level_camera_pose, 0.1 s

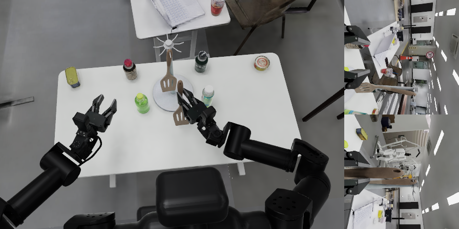R 27 968 451, -57 -5 82, 82 3 57, 21. L -259 945 415, 35 11 93, 94 0 -35, 48. Camera 1269, -1 94 35, 100 1 0
R507742363443495582582503557021 L435736354535511593594500465048

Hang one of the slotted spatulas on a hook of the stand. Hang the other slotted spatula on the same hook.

R499742365443495582582503557000
